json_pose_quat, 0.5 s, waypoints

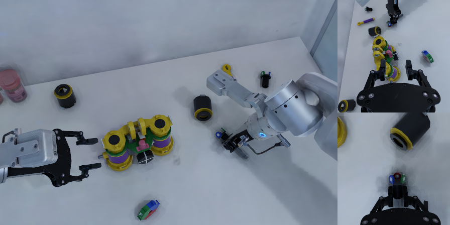R 553 -228 19, 31 20 -93, 53 -85 0, 17. L 488 74 208, 17 -84 -51, -94 2 -35, 35. Camera 205 -3 744, 53 -12 -84, -21 -98 0
{"right": {"position": [0.553, -0.228, 0.019], "rotation": [0.052, -0.944, -0.271, -0.182], "gripper": 0.017}, "left": {"position": [0.488, 0.074, 0.208], "rotation": [0.228, 0.546, -0.675, 0.441], "gripper": 0.035}}

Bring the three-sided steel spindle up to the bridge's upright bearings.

{"right": {"position": [0.546, -0.199, 0.067], "rotation": [0.018, -0.903, -0.351, -0.249], "gripper": 0.000}, "left": {"position": [0.491, 0.056, 0.196], "rotation": [0.228, 0.547, -0.675, 0.439], "gripper": 0.036}}
